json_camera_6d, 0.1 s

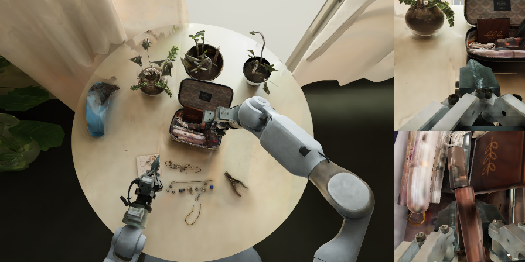R 34 -19 1350, -46 11 88, 3 -99 14, 21. L -130 88 1263, 26 -85 45, 96 27 -5, 0. Camera 1353, 0 -20 -98
{"right": {"position": [0.034, -0.019, 1.350], "rotation": [-0.885, -0.093, -0.456, 0.031, -0.990, 0.141], "gripper": 0.021}, "left": {"position": [-0.130, 0.088, 1.263], "rotation": [0.080, -0.451, -0.889, 0.963, 0.266, -0.048], "gripper": 0.000}}

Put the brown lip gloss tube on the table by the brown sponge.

{"right": {"position": [0.033, -0.030, 1.305], "rotation": [-0.883, -0.089, -0.461, 0.030, -0.990, 0.134], "gripper": 0.000}, "left": {"position": [-0.130, 0.088, 1.264], "rotation": [0.081, -0.450, -0.889, 0.963, 0.266, -0.047], "gripper": 0.000}}
